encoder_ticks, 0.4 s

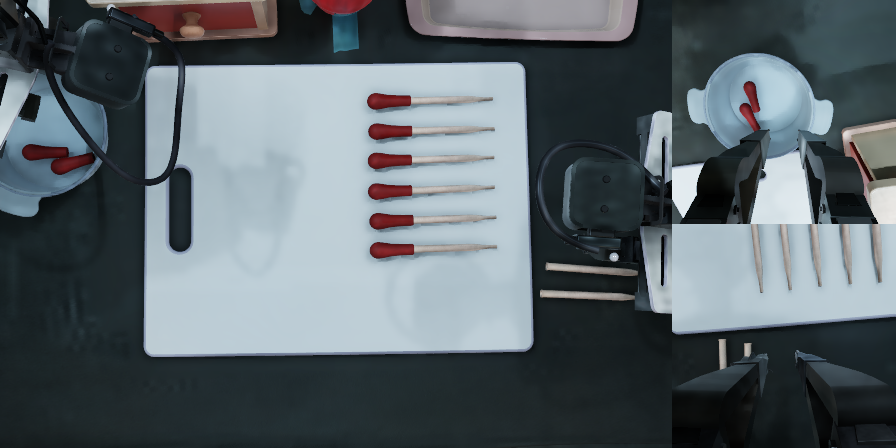R joints 30 -23 60 -23 33 53, -89 -233 62, -1 38 -92, 99 -9 -5, 15. L joints 9 -13 40 -3 63 23, 33 229 96, -7 1 -100, 97 -22 -7, 23. Camera -129 -5 714, 7 -2 -100, -2 -100 2
2390,1785,2736,1789,2423,2653,15,2155,1899,2508,2014,2767,2308,23

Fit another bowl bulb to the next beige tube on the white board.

2406,1898,2642,2022,2530,2496,15,2060,1787,2698,1997,2551,2244,24
